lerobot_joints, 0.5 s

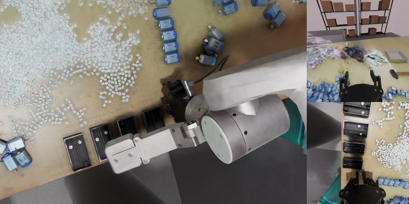R joints 99 28 -132 -127 77 55 -5, 216 -119 29, 0 0 -100, 99 12 0, 12. L joints -11 16 -1 -116 -18 52 0, 570 232 254, 96 -13 -26, -14 -99 -1, 70. Camera 346 94 694, -16 -26 -95, -27 -91 30
{"right_j1.pos": 98.9, "right_j2.pos": 28.4, "right_j3.pos": -131.7, "right_j4.pos": -127.2, "right_j5.pos": 76.8, "right_j6.pos": 54.8, "right_j7.pos": -4.9, "right_grip.pos": 17, "left_j1.pos": -11.3, "left_j2.pos": 15.6, "left_j3.pos": -1.1, "left_j4.pos": -115.7, "left_j5.pos": -17.6, "left_j6.pos": 51.6, "left_j7.pos": -0.5, "left_grip.pos": 100}

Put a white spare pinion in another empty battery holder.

{"right_j1.pos": 96.1, "right_j2.pos": 27.2, "right_j3.pos": -133.2, "right_j4.pos": -125.1, "right_j5.pos": 75.3, "right_j6.pos": 53.3, "right_j7.pos": -6.1, "right_grip.pos": 18, "left_j1.pos": -11.3, "left_j2.pos": 15.6, "left_j3.pos": -1.1, "left_j4.pos": -115.7, "left_j5.pos": -17.6, "left_j6.pos": 51.6, "left_j7.pos": -0.5, "left_grip.pos": 100}
